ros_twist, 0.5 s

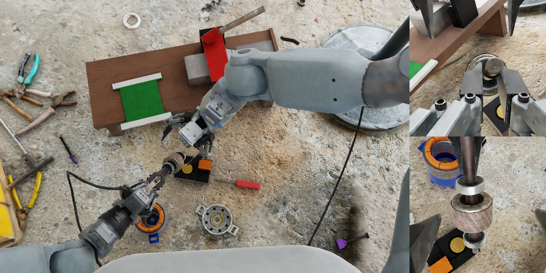R 366 65 232, -30 56 -78, 69 69 23, 85. L 317 93 225, 70 -63 -33, -71 -67 -23, 12. Camera 104 7 1197, 29 -2 -96, -5 -100 0

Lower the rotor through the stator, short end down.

right_twist: {linear: {x: -0.092, y: 0.061, z: 0.065}, angular: {x: 0.03, y: 0.45, z: 0.02}}
right_gripper: {position: 0.101}
left_twist: {linear: {x: -0.032, y: 0.021, z: 0.062}, angular: {x: 0.30, y: 0.24, z: -0.31}}
left_gripper: {position: 0.000}
